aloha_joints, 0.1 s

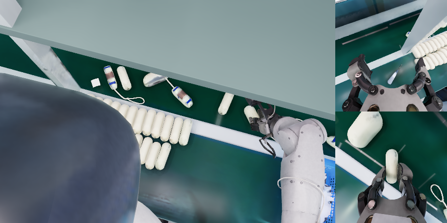R joints -64 -51 72 -76 -53 -34 54, 485 -322 30, 38 33 -86, 64 -77 -1, 30. L joints 101 -68 -136 -112 33 -48 -65, 362 448 232, 77 -31 -57, -37 -93 1, 121. Camera 149 -101 961, 28 8 -96, 27 -96 0
[1.760, -1.188, -2.367, -1.958, 0.574, -0.832, -1.142, 1.00, -1.112, -0.886, 1.262, -1.320, -0.917, -0.596, 0.946, 0.25]

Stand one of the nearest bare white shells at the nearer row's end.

[1.760, -1.188, -2.367, -1.958, 0.574, -0.832, -1.142, 1.00, -1.114, -0.872, 1.273, -1.357, -0.885, -0.586, 0.985, 0.00]
